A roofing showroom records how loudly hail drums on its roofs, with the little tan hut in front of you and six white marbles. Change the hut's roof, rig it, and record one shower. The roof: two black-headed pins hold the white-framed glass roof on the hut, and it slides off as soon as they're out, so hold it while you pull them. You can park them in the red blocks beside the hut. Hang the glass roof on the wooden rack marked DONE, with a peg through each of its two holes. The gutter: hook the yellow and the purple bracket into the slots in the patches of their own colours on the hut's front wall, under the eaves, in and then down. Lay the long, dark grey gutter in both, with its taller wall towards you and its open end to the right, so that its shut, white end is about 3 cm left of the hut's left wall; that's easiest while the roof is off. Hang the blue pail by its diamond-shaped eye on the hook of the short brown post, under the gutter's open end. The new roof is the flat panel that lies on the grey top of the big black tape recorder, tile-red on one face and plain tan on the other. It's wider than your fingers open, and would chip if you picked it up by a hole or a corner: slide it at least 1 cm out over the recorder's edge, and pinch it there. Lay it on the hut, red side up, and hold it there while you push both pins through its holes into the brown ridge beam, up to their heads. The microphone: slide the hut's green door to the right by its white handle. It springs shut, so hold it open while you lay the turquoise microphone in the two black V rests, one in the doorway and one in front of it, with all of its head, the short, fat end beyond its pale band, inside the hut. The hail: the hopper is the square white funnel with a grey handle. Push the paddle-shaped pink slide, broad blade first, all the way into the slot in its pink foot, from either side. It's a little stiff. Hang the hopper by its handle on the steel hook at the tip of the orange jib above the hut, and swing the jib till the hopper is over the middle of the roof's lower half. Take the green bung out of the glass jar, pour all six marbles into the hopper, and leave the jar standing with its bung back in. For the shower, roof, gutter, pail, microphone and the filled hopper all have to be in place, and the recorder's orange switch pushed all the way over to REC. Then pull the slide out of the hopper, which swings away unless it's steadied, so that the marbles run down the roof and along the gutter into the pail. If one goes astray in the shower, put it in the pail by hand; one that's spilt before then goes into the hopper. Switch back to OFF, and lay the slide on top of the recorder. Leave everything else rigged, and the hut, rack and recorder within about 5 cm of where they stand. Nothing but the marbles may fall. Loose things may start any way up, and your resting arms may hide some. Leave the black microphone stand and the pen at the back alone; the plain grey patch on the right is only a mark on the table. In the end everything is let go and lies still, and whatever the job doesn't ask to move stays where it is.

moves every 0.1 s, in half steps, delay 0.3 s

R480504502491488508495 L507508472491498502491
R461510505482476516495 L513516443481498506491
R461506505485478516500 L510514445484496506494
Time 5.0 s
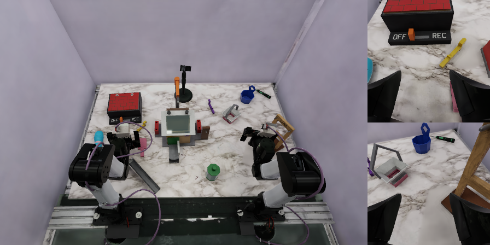C557 R595712382517512598598505482088 L433724381486521597599504513087

R461488513492478518495 L524476476494500505486
R462484515493478519495 L532456506502502506487
R461478516493476519500 L546438518505506506490
R468470515497480518500 L539432527510504505500
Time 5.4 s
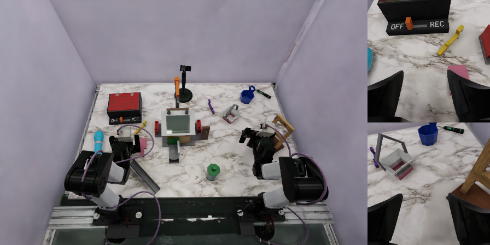C557 R591715382509520598599508489083 L435726374487527595599507512077

R469468517499480517495 L539430529510504505490
R469470514499482517495 L541434528507504505490
R468468515499480517500 L552428529508508506493
R471464515500484516500 L544430528508506506500
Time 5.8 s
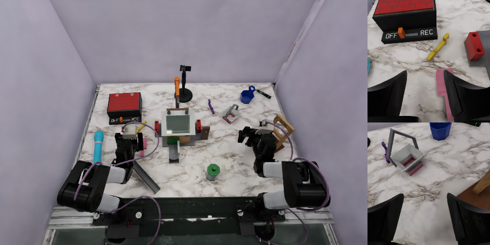C557 R587714382499525597599514498079 L442719375490524597599508508064

R472460517502484514495 L544428525510506505491
R471460515500482516495 L545428524507506505491
R469460517500480516500 L555418526508508503493
R475462514502484514500 L544424523510506502500
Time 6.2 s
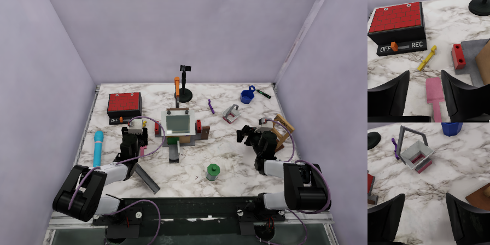C557 R583714383489529595598520505074 L450711379495522598599510503055

R472464514500484516494 L544422520510504502491
R471466512498482515494 L543424515508504503492
R468464515496480517500 L556412518510506502494
R476466516499484514500 L540420515510504502500
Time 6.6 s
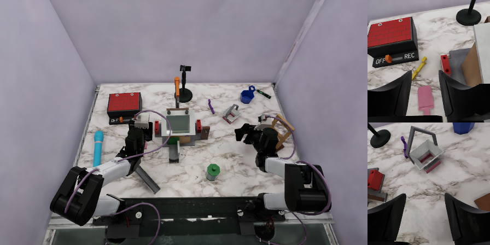C557 R580713384481531593596526511070 L458703382500519598599511498046

R474470513498484515495 L543422513510504502494
R472476511496482517495 L548426509508506503494
R468476512495480518500 L560418511508508503495
R466474516495478518495 L567412510511508501500
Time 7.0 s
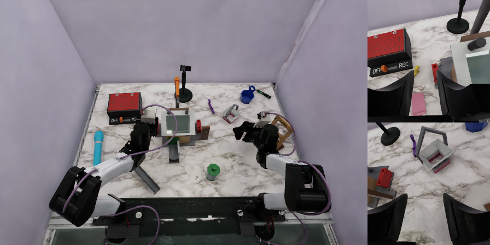C557 R576711385472533590593532517064 L465695384504517598599512494038

R464472513493478519495 L566418508510508499500
R465472512493476519500 L566430506508508501500
R461470513492474521495 L567448497507510499500
R457470511490472522495 L567458491510510496500
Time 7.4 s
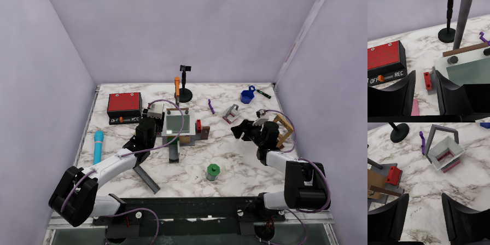C557 R572710385463534586589538524058 L475684385509513599599512489033

R451468511489468523492 L546470492507508496500
R448468508487466525495 L524474500507502496500
R446468508487464525492 L507468507509498495500
R444470506486464526495 L504466507509498495500
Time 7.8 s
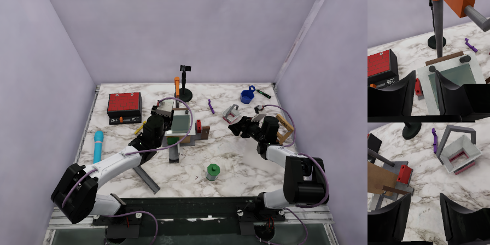C557 R567708387449534579582548532051 L487680384517511598597512481033

R442470503486464526491 L502466509509498495500
R442468501486462526494 L504466510509498495500
R439468500486462526491 L504466510509498495500
R438466499486460526495 L505466509509498495500
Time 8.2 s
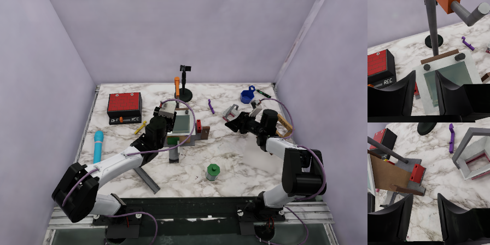C557 R562706389437533570573557539043 L487680383517511598597513481033

R436466497486460526494 L505466509509498495500
R438468496484460527500 L502466509509498495500
R439466495484462527500 L502466509509498495500
R442466495483460526500 L504466507509498495500
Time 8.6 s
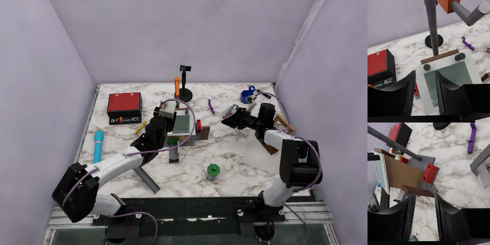C557 R555704391424530558560566544033 L487680383517511598597513481033

R442466495484460525500 L505466509509498495500
R442464495484460525500 L502466509509498495500
R442464495486460526500 L505466509509498495500
R444464494486460526500 L505466509509498495500
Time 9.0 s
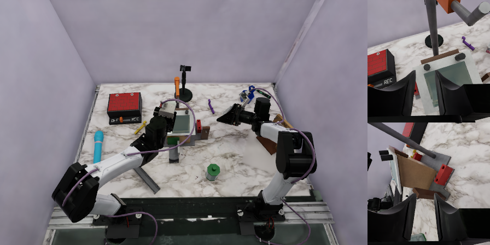C557 R548701393414525544546575547031 L487680383517511598597513481033

R446462497488460526500 L505466509509498495500
R449456500493460525500 L505466509509498495500
R460458498499468520500 L505466509509498495500
R465458496500470518500 L504468507509500495500
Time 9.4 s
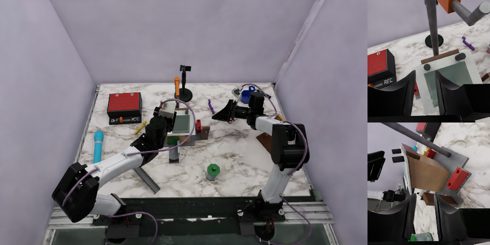C557 R541699394406518528530583547031 L487680384517512598597513481033

R468460494499472517500 L504476504507500496500
R467462499499472517500 L501488501
R472468498501478513500 L500494500
R476476497499482508500 L500496500
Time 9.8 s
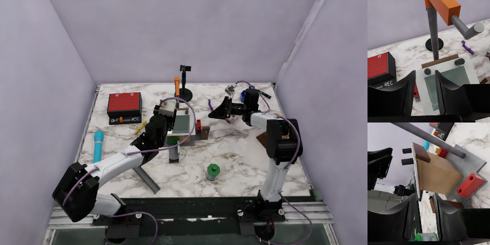C557 R536697395402510516517587546031 L488677385517508598598512482033

R480480496498484507500
R479486500498484507500
R476494500497484505500
R476498500497486505500
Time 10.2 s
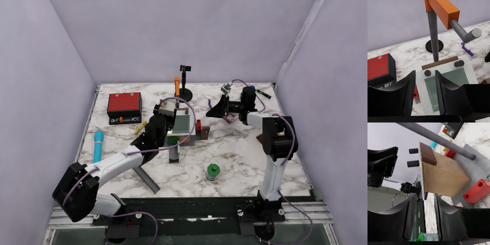C557 R533695396401505509509589545031 L488676385517507598598511483033

R482492497498488504500
R487484498501490504500
R490482498505492503500
R492482499505494503500
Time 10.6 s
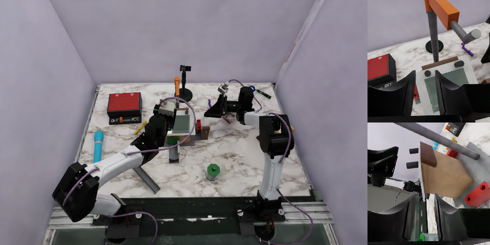C557 R531697396400504504505591542031 L488676385517507598598511483033

R492486499505494503500
R492488499504494502500
R493490498504494502500
R492492497503494500500
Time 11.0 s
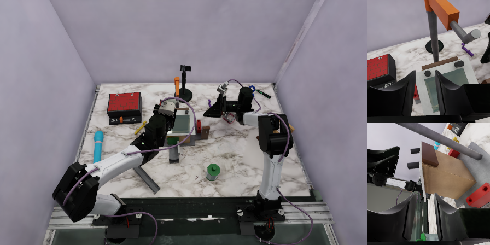C557 R530696396400502503504591541031 L488676385517507598598511483033

R492492497503494500500
R493492498503494500500
R493490498503494500500
R493492498503494500500
R492490499503494500500
R492490499504494502500
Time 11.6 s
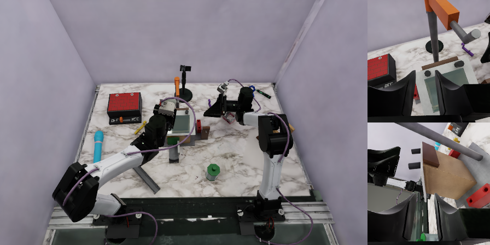C557 R530696396400502503503591542031 L488676385517507598598511483033

R492490499504494502500
R493490498504494502500
R493492498503494500500
R493492498503494500500
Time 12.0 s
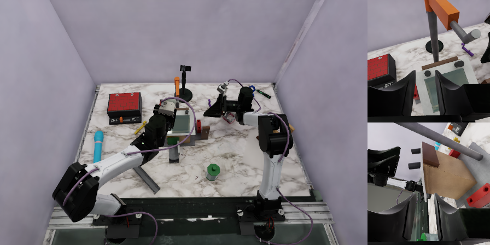C557 R530696396400502503503591541031 L488676385517507598598511483033

R493492498
R492492499503494500500
R492492499503494500500
R492492499504494502500
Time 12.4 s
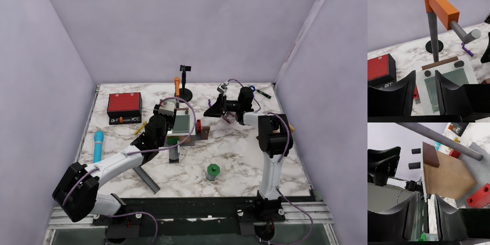C557 R530696396400502503503591541031 L488676385517507598598511483033

R493492498504494502500
R493492498504494502500
R492492497503494500500
R492492497
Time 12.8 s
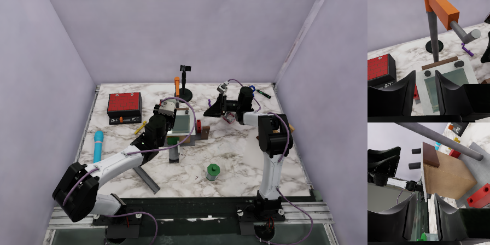C557 R530695396400502503503591541031 L488676385517507598598511483033

R474498488503490500500
R455500479504486499500
R441504472504482499500
R441504472504482499500
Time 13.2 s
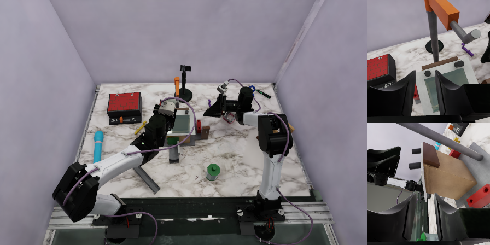C557 R530696396400502503503591542031 L488676385517507598598511483033

R450504480504486499500
R468502491504490499500
R475502496504492499500
R476502497503494500500
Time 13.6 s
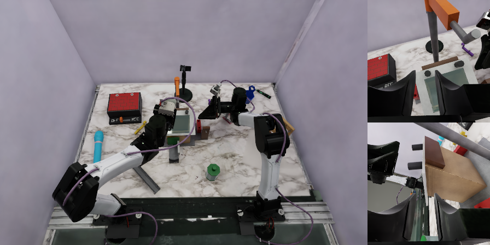C557 R523696392400502495500591542031 L488676385517507598598511483033

R475502493503494500500
R472504493503492500500
R472502493503492500500
R473502494506494500500
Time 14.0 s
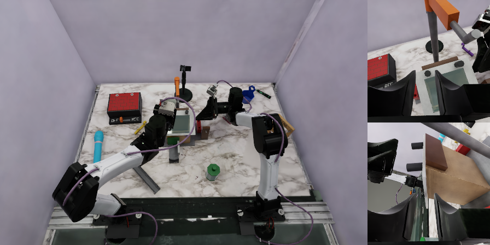C557 R520697391400503492499590543031 L488676385517507598598511483033

R478500496506494500500
R483498499506496500500
R487496503
R490496504
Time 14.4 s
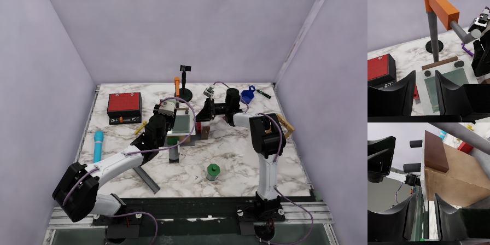C557 R517698389401503490498590543031 L488676385517507598598511483033

R490496504
R490496504
R490496504
R490496504
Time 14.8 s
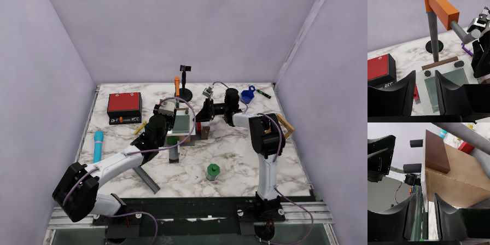C557 R516698389401503489498590543031 L488676385517507598598511483033

R490496504
R490496504
R491498502
R493500501
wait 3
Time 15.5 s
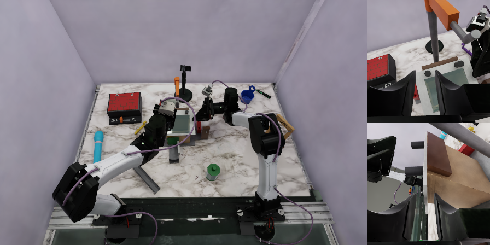C557 R515697389401503488497589545031 L488676385517507598598511483033

R500500503500500500469
R500500503500500500469
R500500500500500500480
hold
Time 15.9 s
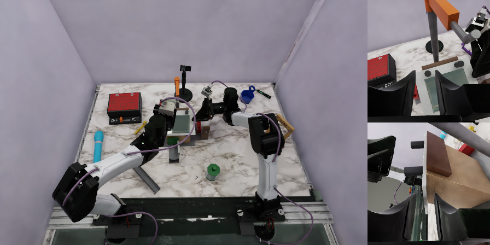C557 R515697389401503488497589545026 L488676385517507598598511483033

hold
hold
hold
hold
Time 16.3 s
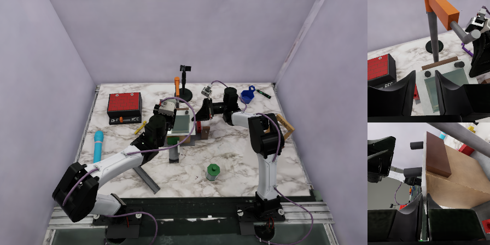C557 R515697389401503488497590544005 L488676385517507598598511483033

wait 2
L502518511
L503536521
L505552530
L507568532
L505568530
L506546519
L506532516
L505530514
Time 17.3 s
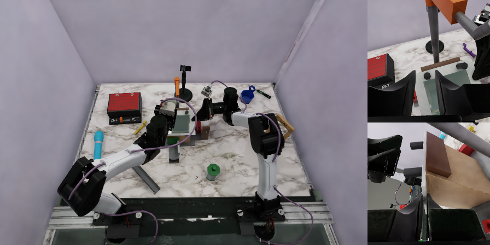C557 R515697389401503488497590544005 L488681388516507599598511484033

L505538514
L503544516
L503546513
L503542513
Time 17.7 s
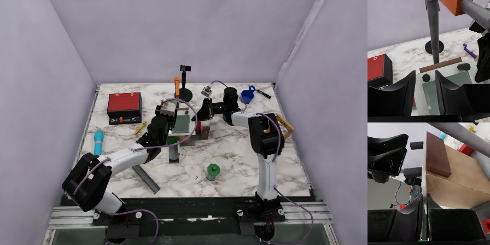C557 R515697389401503488497590544005 L488683390516505599598510484033

L502540511
L502536509
L502530506
L501528504
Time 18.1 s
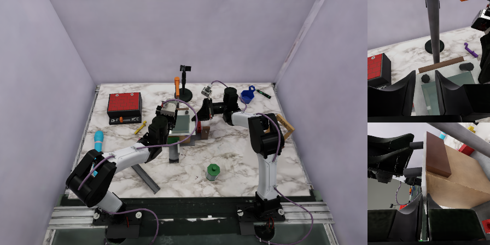C557 R515697389401503488497590544005 L489686392516505599598510484033

L501528504
L501530504496500504500
L501530501496500504500
L501530501496500504500
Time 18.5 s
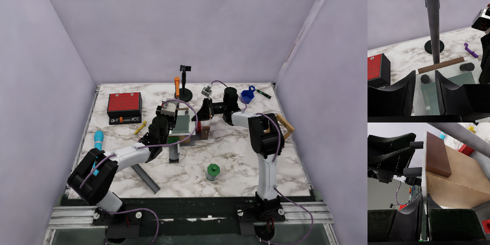C557 R515697389401503488497589545005 L489686392516505599598510483033

L501528501496500504500
L500530503496500504500
L500530503496500504500
L501530501496500504500
L501530501494500505500
L501530501494500505500
L500530503494500505500
L500530503494500505500
L500530503494500505500
L501530501494500505500
L501530501494500505500
L500528500496500504500
L499524501
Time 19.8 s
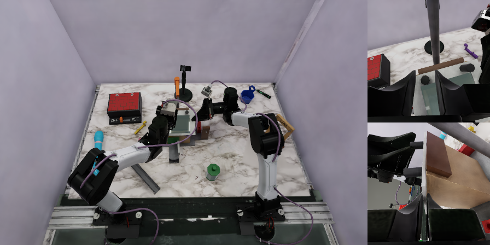C557 R515697389401503488497589545005 L489686393516504599598510484033

L500524500
L500524500
L500524500496500504500
L499524501496500504500
L500524500496500504500
L500530500494500505500
L501534501494500505500
L501534501494500505500
L500534503494500505500
L499530499494500505500
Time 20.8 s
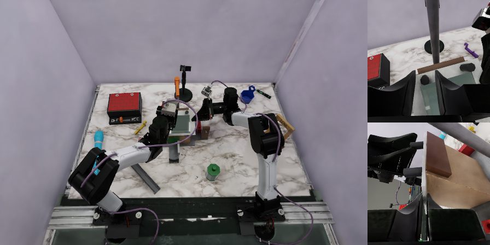C557 R515697389401503488497589545005 L489687393516505599598510483033

L497524497494500505500
L497524497494500505500
L497526497494500505500
L497526497494500505500
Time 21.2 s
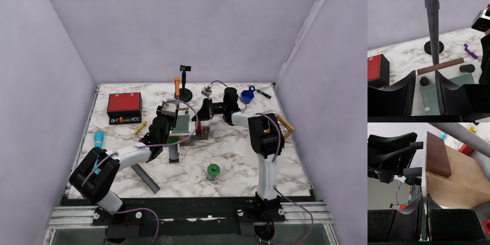C557 R515697389401503488497589545005 L489687393516504599598509484033

L497526497494500505500
L497526497494500505500
L497526497494500505500
L497524497494500505500
L499524499494500505500
L499518501496500504500
L500506503
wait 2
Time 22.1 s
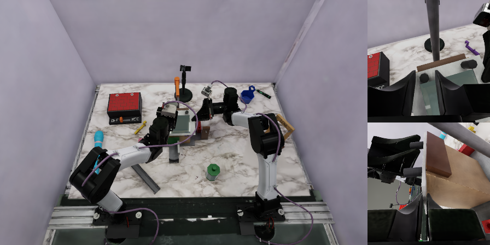C557 R515697389401503488497589545005 L489689393516506599598511483033

L501502501499500501467
L501502501499500501467
L501502501499500501479
L503502500499502499485
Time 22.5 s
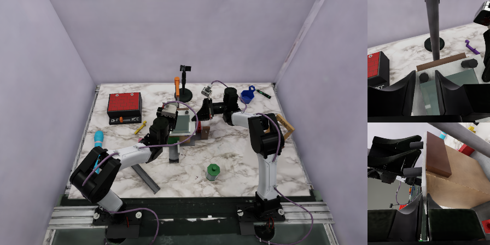C557 R515697389401503488497589545005 L489689393516506599598511483027

L503500500499502499485
L503502500499502499485
L506502500
L506502500
L506502500
L506500500
L506502500
L506500500
L506502500
L504502499
L506502500
L506500500
L506500500
L506500500
L506500500
L506502500
L504502499
L504500499
L504502499
L504502499
L504500499
L504502499
L503502500
L503500500
L503500500
L506500500
L504502499
L506480492499500501490
L507458483497500503490
L509440468493502504490
L510426451491506505490
L503416428486522502490
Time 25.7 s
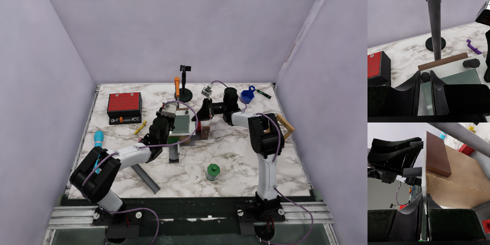C557 R515698389401503488497590544005 L488689393515507599598512484015

L494420415480534499490
L473444433477544499490
L462464451477550499490
L453506486474550501490
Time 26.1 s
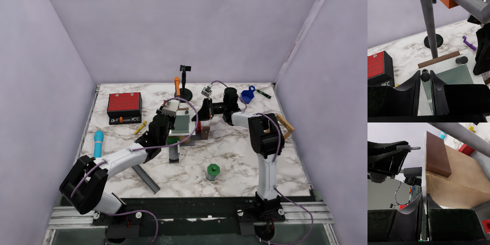C557 R515698389401503488497590544005 L489682386520513597596514478015

L460534503474550504490
L478534509480548504490
L487532519487544503490
L491528529490540504490
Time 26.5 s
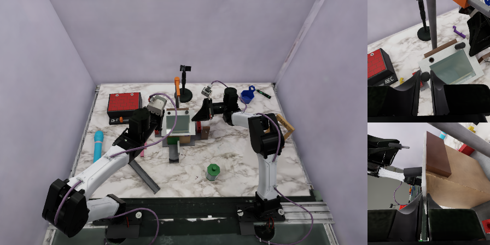C557 R515698389401503488497590544005 L479679381536525590591509461015

L483526541494536502490
L481526551496528504490
L487528557498524504490
L492528560498520504490
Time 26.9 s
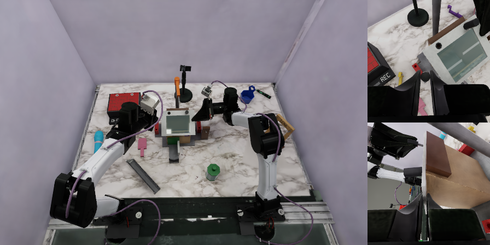C557 R515698389401503488497590544005 L473690385549538579584504446015

L497514551501516504490
L505510557503514503490
L516506561504512502490
L520506565506512500490
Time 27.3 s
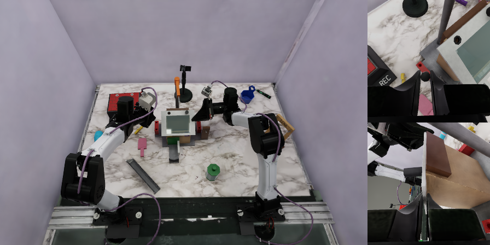C557 R515698389401503488497590544005 L469700392554546571579500439015

L519508558506508500490
L515506535507508499490
L510496520510506499490
L508490515513506499490
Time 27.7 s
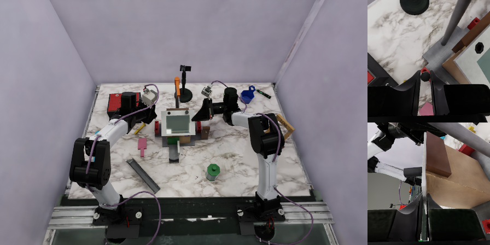C557 R515698389401503488497590544005 L470706400556550566577499436015

L508490512513506499490
L508498509510504499490
L507506505507504499490
L506510500507504499490
